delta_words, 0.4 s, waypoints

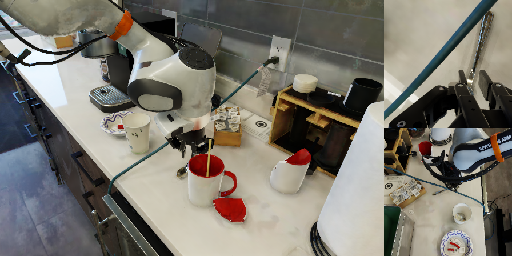R -4 486 596, -4 95 32, 97 11 -21, 24. Camera 533, 1 55 83, 100 -1 0

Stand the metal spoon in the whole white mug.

R left 1 up 2 away 1 tipright 2 close 1
